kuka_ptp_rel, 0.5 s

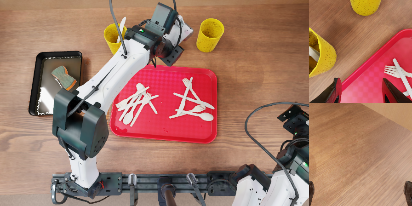R joints -46 38 23 -15 -4 -3, 195 -437 175, 65 -59 -49, -67 -74 1, 95. L joints -31 117 102 -43 9 14, 433 -39 158, 36 -40 -84, -74 -68 1, 45. Camera 55 30 790, 29 0 -96, -2 -100 -1

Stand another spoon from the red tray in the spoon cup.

R: PTP_REL {A1 -0.56, A2 0.00, A3 0.11, A4 -0.41, A5 -0.88, A6 -0.07}
L: PTP_REL {A1 -7.89, A2 5.24, A3 8.86, A4 -14.74, A5 -0.67, A6 9.60}
L: GRIP(44.9)
